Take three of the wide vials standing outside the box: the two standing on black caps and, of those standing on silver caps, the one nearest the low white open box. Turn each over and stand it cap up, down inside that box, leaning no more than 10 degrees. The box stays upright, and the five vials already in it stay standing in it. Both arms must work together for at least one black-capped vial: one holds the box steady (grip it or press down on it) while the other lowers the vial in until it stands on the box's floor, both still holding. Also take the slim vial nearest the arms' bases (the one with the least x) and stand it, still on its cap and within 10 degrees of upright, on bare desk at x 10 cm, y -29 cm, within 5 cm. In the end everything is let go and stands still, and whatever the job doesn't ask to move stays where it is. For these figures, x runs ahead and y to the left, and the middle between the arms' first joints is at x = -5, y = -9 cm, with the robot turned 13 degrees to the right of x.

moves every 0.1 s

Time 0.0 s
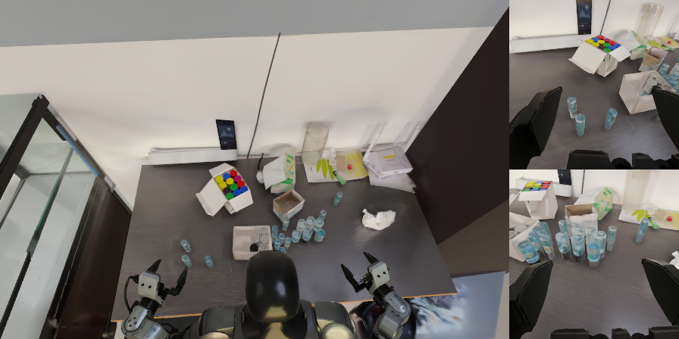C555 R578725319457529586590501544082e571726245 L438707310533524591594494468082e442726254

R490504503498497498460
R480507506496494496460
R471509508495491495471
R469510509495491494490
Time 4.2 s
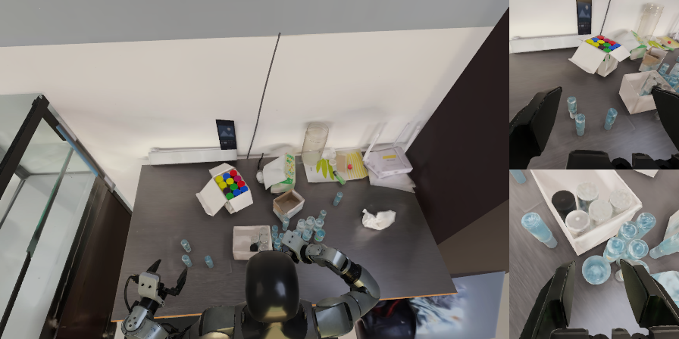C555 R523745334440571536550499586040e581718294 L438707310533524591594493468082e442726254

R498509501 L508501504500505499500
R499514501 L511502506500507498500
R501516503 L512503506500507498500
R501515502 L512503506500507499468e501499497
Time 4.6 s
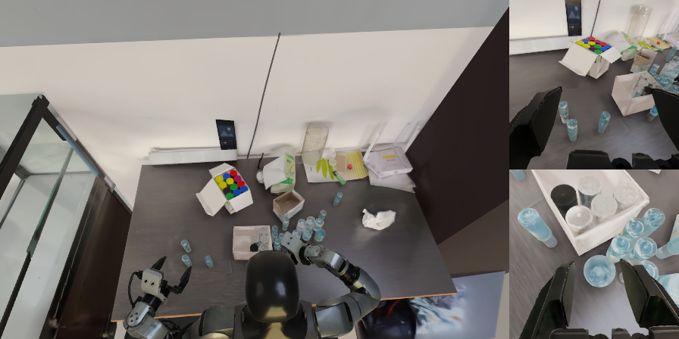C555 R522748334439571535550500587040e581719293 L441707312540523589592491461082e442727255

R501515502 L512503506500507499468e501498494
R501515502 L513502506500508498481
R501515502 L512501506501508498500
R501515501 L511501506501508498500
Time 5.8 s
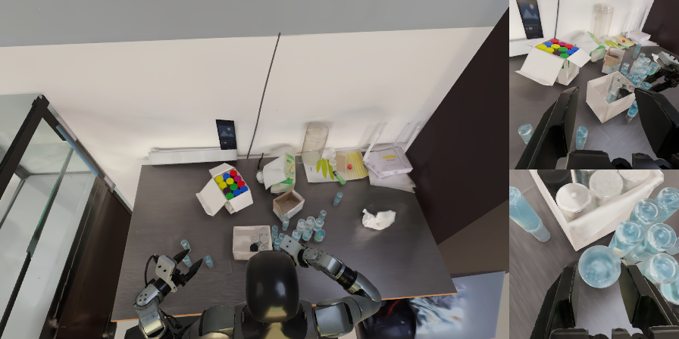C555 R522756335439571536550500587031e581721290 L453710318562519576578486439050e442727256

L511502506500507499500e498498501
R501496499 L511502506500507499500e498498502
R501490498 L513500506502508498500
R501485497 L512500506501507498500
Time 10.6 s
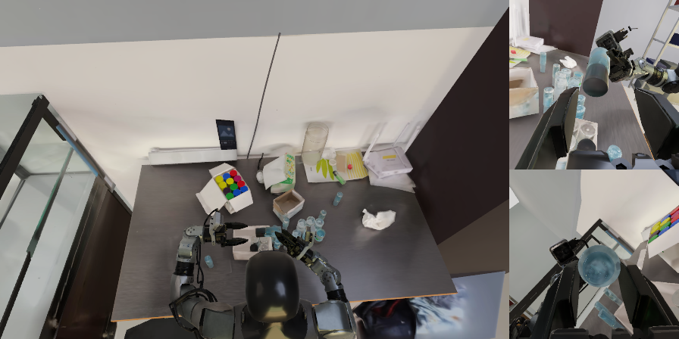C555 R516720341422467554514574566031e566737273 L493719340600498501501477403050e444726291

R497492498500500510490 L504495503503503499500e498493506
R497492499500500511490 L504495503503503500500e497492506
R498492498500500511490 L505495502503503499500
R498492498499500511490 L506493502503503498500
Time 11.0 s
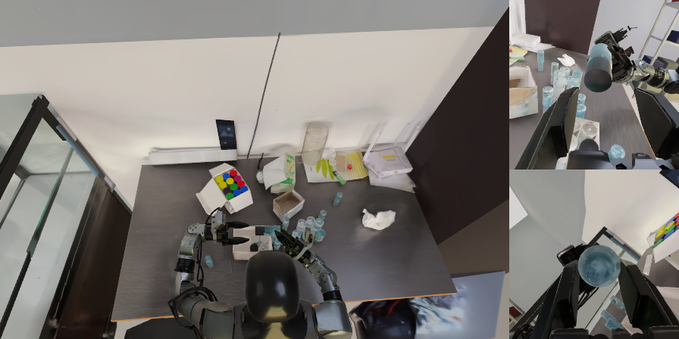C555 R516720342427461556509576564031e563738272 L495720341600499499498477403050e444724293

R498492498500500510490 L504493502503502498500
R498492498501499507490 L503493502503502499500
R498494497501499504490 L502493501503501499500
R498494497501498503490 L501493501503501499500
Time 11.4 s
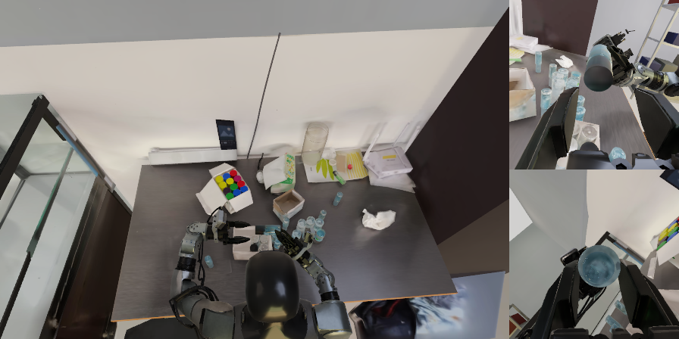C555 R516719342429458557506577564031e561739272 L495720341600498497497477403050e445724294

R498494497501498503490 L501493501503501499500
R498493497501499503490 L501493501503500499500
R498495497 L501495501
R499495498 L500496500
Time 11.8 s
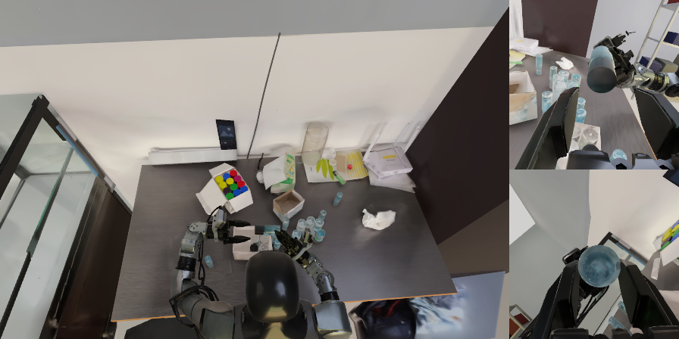C555 R515718341429457556504577564031e561739271 L495719341600497497497479402050e445724294

R499497499 L500497500
hold
hold
hold
L505499500
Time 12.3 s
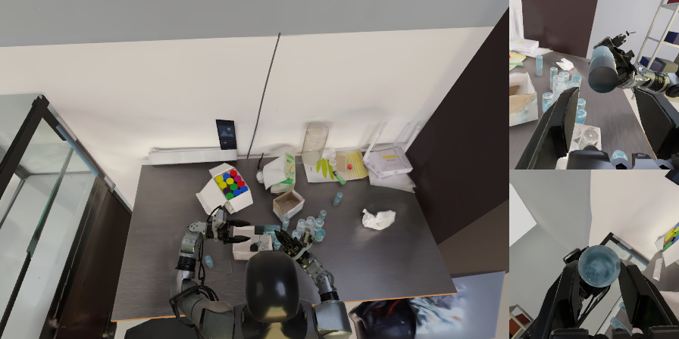C555 R515718341430456556503576564031e561739271 L495718341600497497497480402050e445724294

L510499501
L513499501
L513500501
L513500500
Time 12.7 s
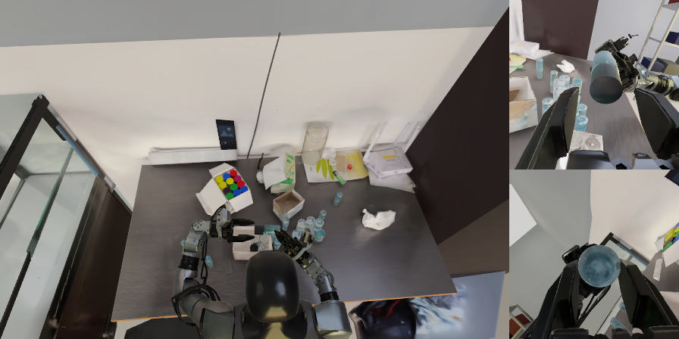C555 R515718341430456556503576564031e561739271 L499718342600497498497480402050e446725295

L512501499
L512501499
L512501499
L508501499500501501468
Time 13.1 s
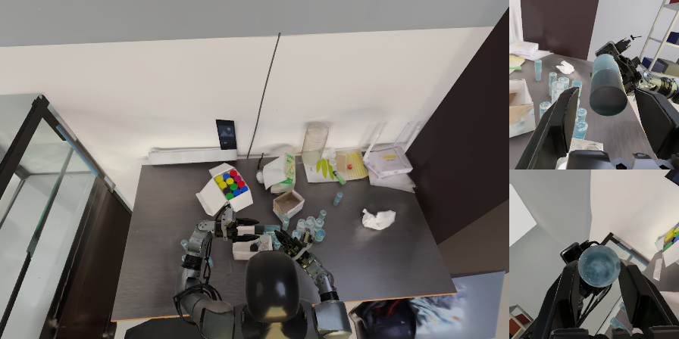C555 R515718341430456556503576564031e561739271 L503718342600497498497480402050e448725296

L504501499500501501468e498497501
L502501499499501501482
L501502498499501500489
L501502499499501499489
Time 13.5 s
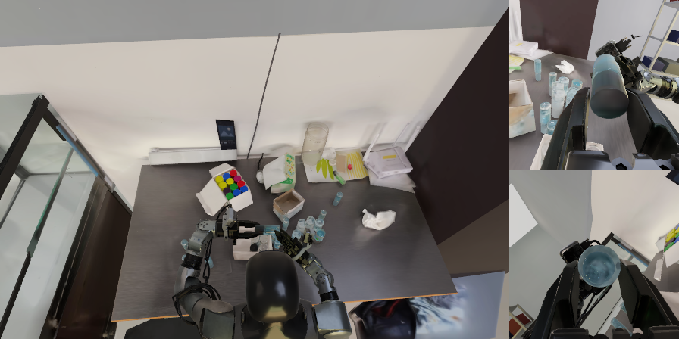C555 R515717341430456556503576565031e561739271 L503717342600498497497481402030e447724297

L501502499499501499489
L501502499
L501501498
R500500500500499500524
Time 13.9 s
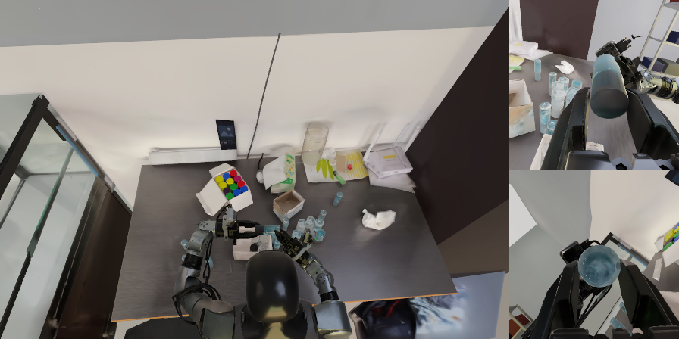C555 R515718341430456556503576564035e561739271 L504718342600498497497480402030e447725297

R500500500500499500524 L500501498
R505500500500499500516 L494499500500500501490
R512502500 L488498501
R513503500502497495500 L487500503501499505490
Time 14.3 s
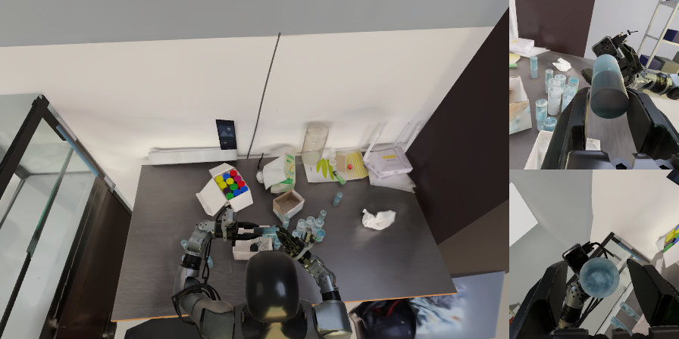C555 R517717341429456554503576565053e563738272 L502718341600499495495479402030e446724296

R511505501503495490500 L489500505502499507490
R508505502504494487500 L492502505502499510490
R508505502504494487500 L492504504501500511490
R508506503504493485500 L493505504501500512490
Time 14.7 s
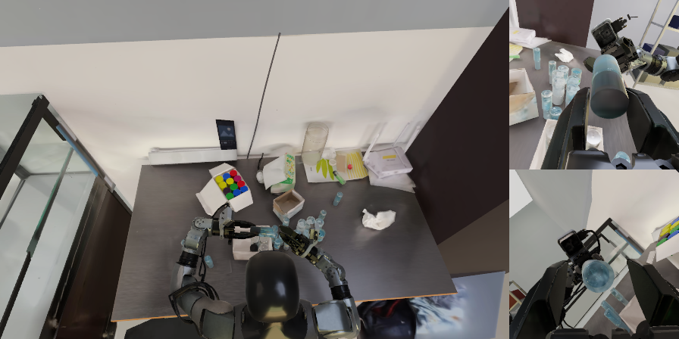C555 R519718341418464546508571570053e570735276 L500719342599509494496481402030e445720297

R508508503505492483500 L493505505502500513490
R507509504505492481500 L493506505502499514490
R507510504506492481500 L493506505502499514490
R507510504506492480500 L494505505502499514490e494482505
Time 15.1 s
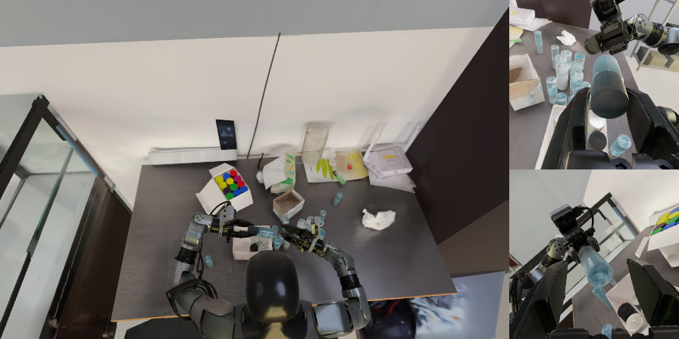C555 R521720342408480533514563577053e576729283 L498720343597524493498482402030e443716299

R507510504506492480500 L495504504502500514490e495481505
R507510505506492480500 L495504504502500514490
R508510505506492480500 L496504504501500513490
R509510505506492480492 L494505505502500514490
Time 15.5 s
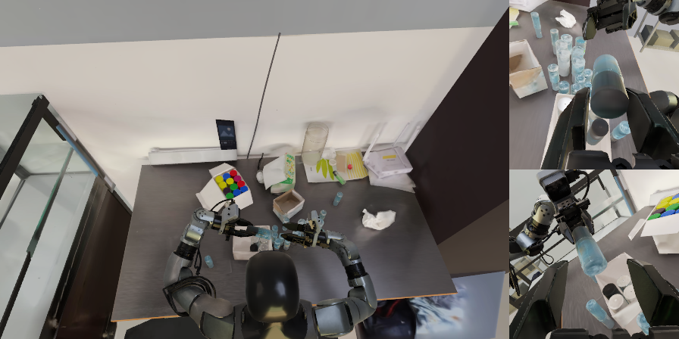C555 R522722342402500520517552584052e580723290 L498721343592539491498483401030e443710301

R509510505506492479492 L493505505502499514490
R509509506506492479495 L492505505502499514490
R510509507507492480500 L492505505503499514490
R510509507507493480500 L492504506503499514490
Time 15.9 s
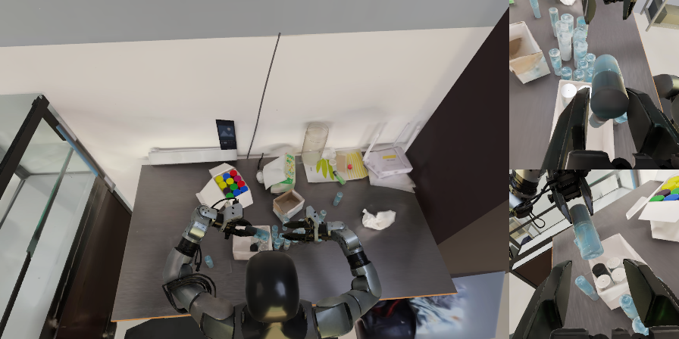C555 R523724342402519509516542589046e582716295 L496722343585551491499484401030e443707303

R511509507507493480500 L492504506503499514490
R511507507507493480500 L492503506503499514490e501482505
R511507508507493479500 L492504506503499514490e501481504
R511507508507493479500 L492504506503499514490
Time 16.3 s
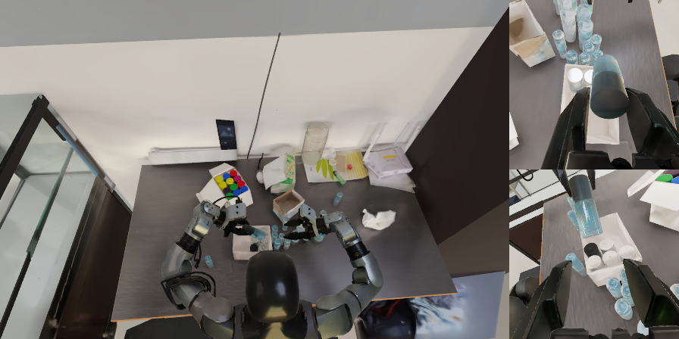C555 R524727343410543499513530595046e581709301 L494724345574567492500488401030e444701305

R512507508508493479500 L494505505502500513490
R513507508508494480500 L493504506502499514490
R512506509508494480500 L493503507503499514490
R512505509508493480500 L492503507503499514490
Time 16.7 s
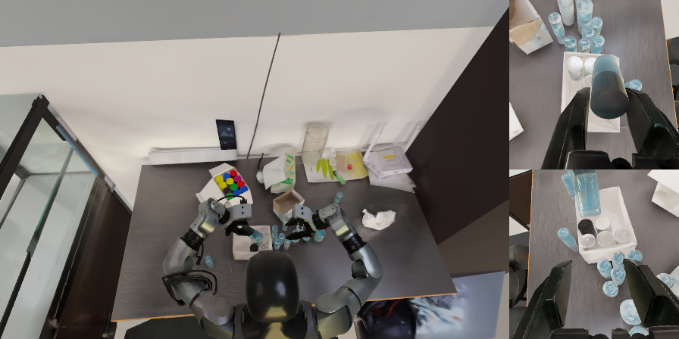C555 R526729344423563493506519598046e580704306 L493725345563577490500488401030e446697307

R512505510509493480500 L492503507503499514490
R513506510509493480500 L492502507503499514490e505483504
R513505510509493481500 L492502507504499514490e505482503
R513505510508492482500 L492503506503499513490
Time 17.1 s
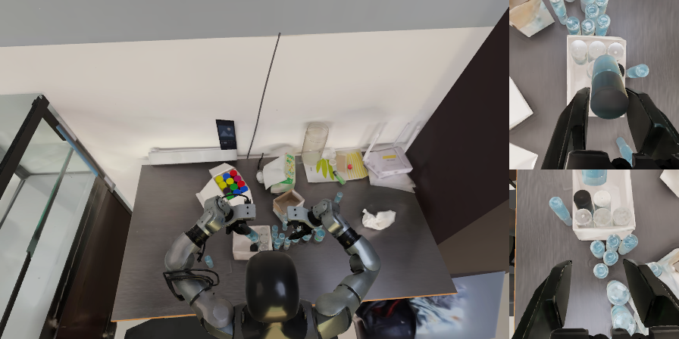C555 R529732344440580490497511599046e577699309 L492726346549587492500490400030e448692309

R512505510508492484500 L493504505502499513490
R512506511508492485500e495484506 L493502507503499513490
R512506512508492486500e496484505 L492501508505499514490
R512507511507492488500 L492501508505499513490
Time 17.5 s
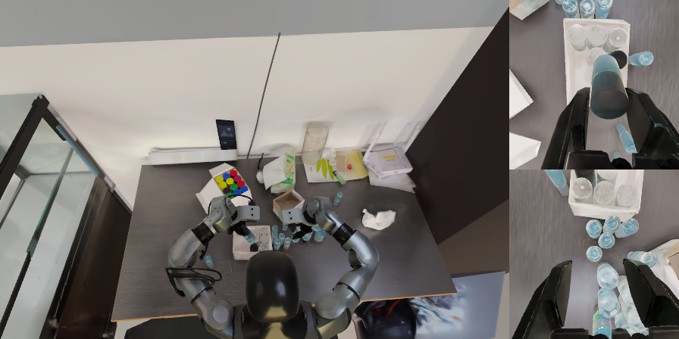C555 R531735346457590489485505599046e575695311 L491728346535593491499491400030e450689311

R510507509505493491500 L493500508504499512490e508484502
R510504510506494493500 L494499508504498509490e507484501
R509501511506495494500 L495499507503498507490
R508500511506496494500e497489502 L495501505502498507490
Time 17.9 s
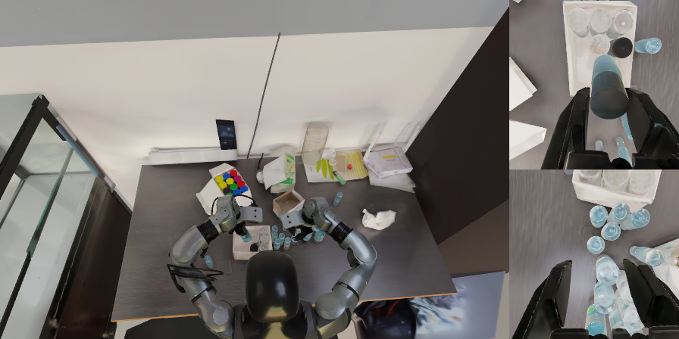C555 R533739346465593487476504597046e574695312 L489729346525597493499493400030e453686312

R507500512506496494500e497488503 L495498507503499507490
R507500510505497496500 L495497508504498506490
R506501508503498497500 L495497509504498506490
R505498510504497497500 L496496508504498505490e506489500
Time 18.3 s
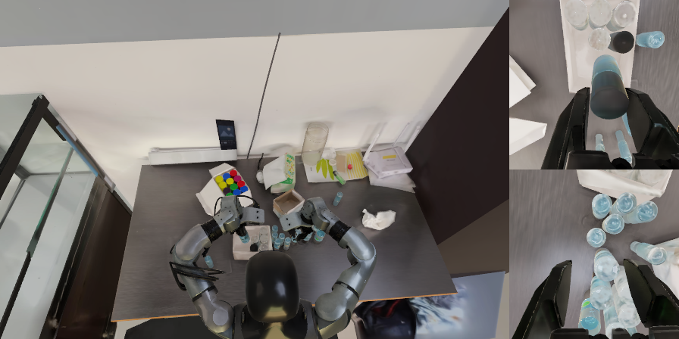C555 R535741346473595487469504595046e573693313 L488730346516598493499493400030e455684313

R506498511505498497500 L496496508504499505490e506488499
R506497512506498497500 L496497507503498504490
R506497511505498497500e498489501 L497499506503498504490
R506497511505499497500e497488502 L497497507504498503490
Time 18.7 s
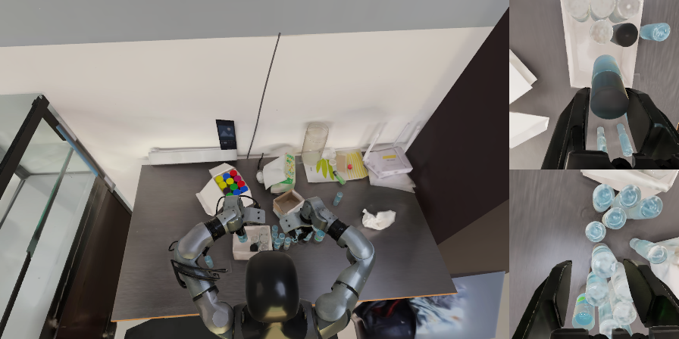C555 R536743347478597488463503593046e572692314 L488730347511599493499493400030e457682313

R504496509504500499500 L498495507504498502490
R504498508503501499500 L498495507503499503490
R504496509504500499500 L498495507503499503490
R504496510504499498500 L497496508504499504490e506490499
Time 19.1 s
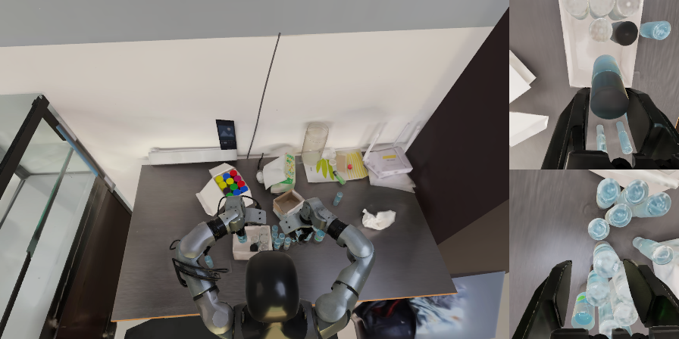C555 R536744347480597487461504592046e572690314 L487731347508599493499493400030e458681313

R504496511505498498500 L496495509505499504490e506489499
R506496512505499497500 L498496508504499503490
R505496512506499497500e497491501 L497498507503498503490
R505496512506499497500e496490502 L498496508504498503490
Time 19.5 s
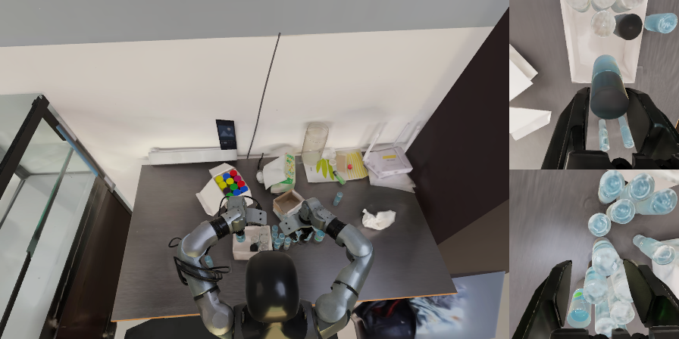C555 R537745348485598489457503590046e571690315 L487731347503600494498494400030e459679313

R503495510504500499500 L498495508504498502490
R503495508503502500500 L498495508504498501490
R501493510503502501500 L498494507504498500490
R500492510504502501500 L499494507504498500490
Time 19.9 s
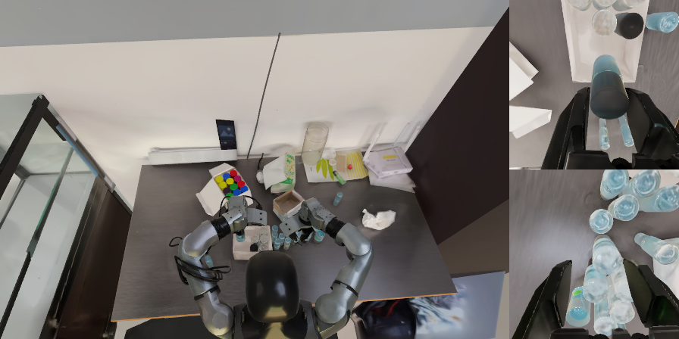C555 R538746348486598489456504590046e570689315 L487731347502600495498495400030e460679313

R501492510504502501500 L499495506
R500493507503502501500 L499497504
R501496505 L500498503
R501498503 L500499502
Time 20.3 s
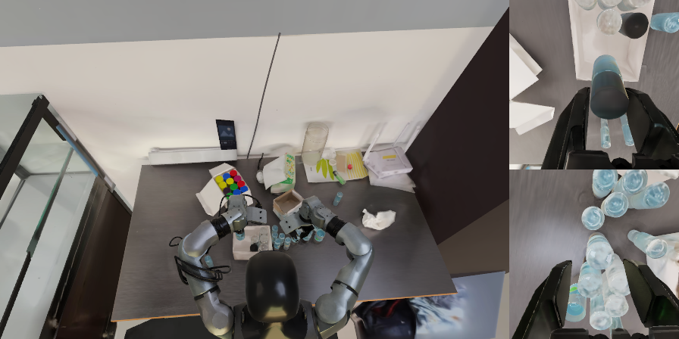C555 R538744350485599492457501590046e570688315 L487730348502600496500497400030e460678313

R501499502
hold
hold
hold
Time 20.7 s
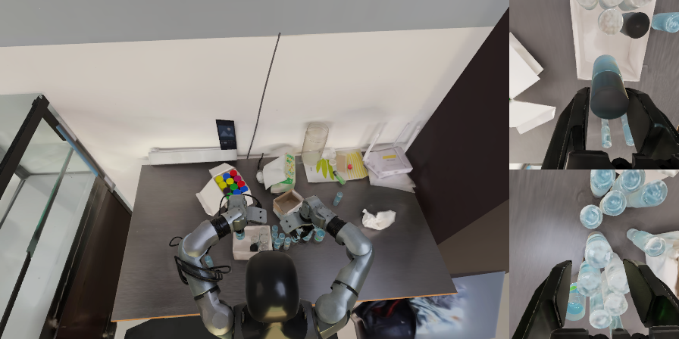C555 R538744350485599492458501591046e570688315 L487730349502600497500497400030e460679313

hold
R500505501 L499505499499500501490
R501510503 L498510498499499502490
R501514503 L498515497
R502517502 L498518497
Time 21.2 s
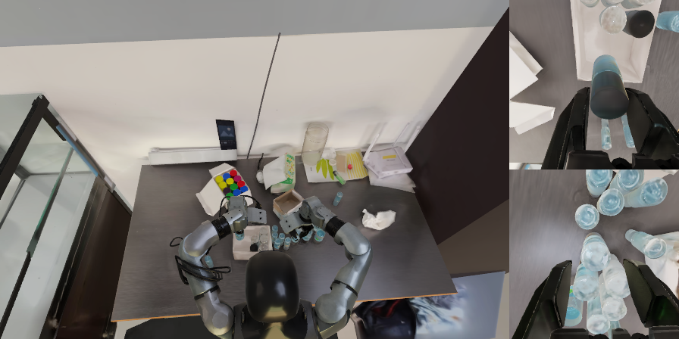C555 R538747351484598492458500591046e570690315 L486733349500600498501498400030e460680314

R502517501 L499519497
R502517500 L501518497
R502517499 L501517497
R502518499 L502517497
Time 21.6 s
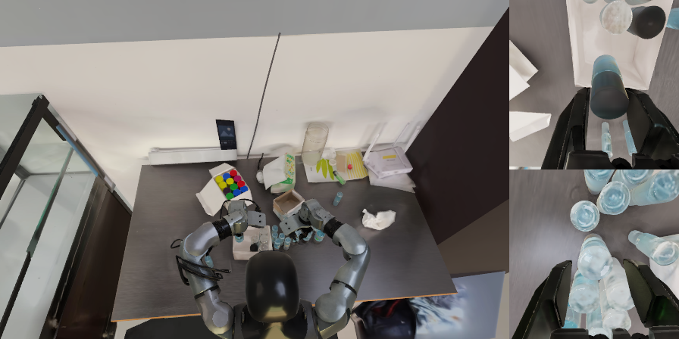C555 R538751351484598492458500591046e569692316 L486738349500600498501498400030e460683315

R501517499 L501518497
R501517499 L501518497
R502511499 L501517497
R502507499 L501517497
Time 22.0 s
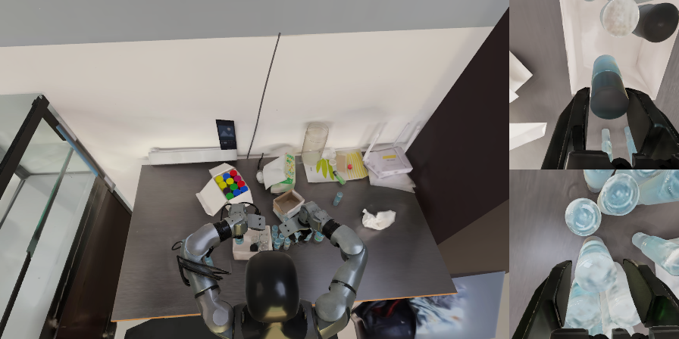C555 R538756351484598492458500591046e568695316 L485744349499600498501498400030e460686315

R502504498500500499474 L499517497
R502504498500500499474 L498517497
R501503497499500499485 L499516497
R501503497499499499489 L498516497
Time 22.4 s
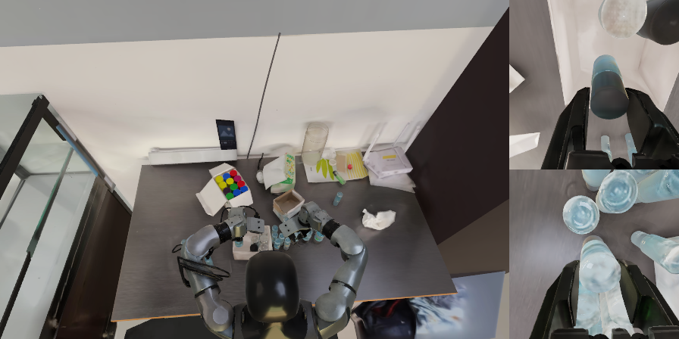C555 R538756352484598493458500591032e568695316 L485749348500600497501497400030e459690316

R501503497499499499489 L499516498
R501503498500499499489 L499515498
R501497498 L499514498
R500491498 L499513498
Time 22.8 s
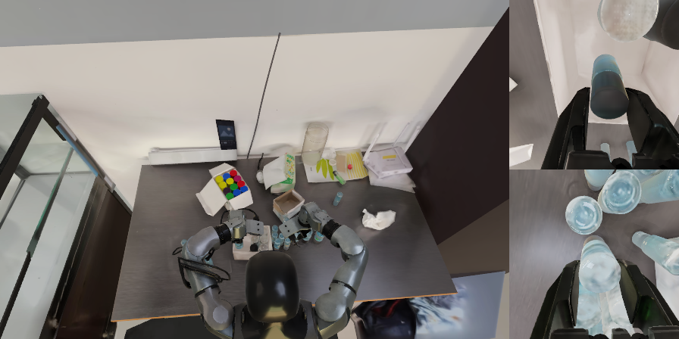C555 R538756351485599493457500591031e568694316 L484754348500600497501497400030e459692316

R499486498 L499509498
R498481501 L500505499
R497480502 L500505499499501500514
R496479502 L500504499499501500506
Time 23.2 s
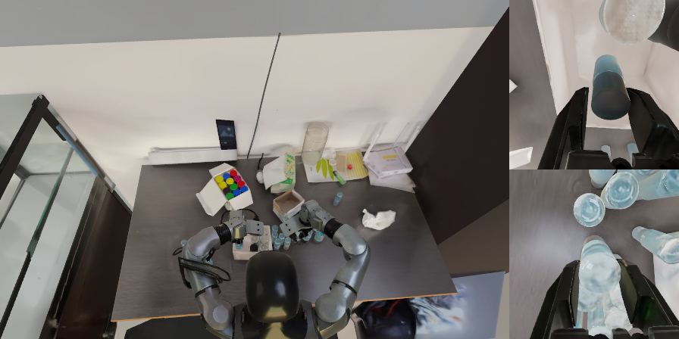C555 R539752351487599493457501590031e569692316 L484755349501600497501497400035e459693316

R495479501 L499500497
R496479501 L499495496
R496479501 L499490497
R496479501 L500487498
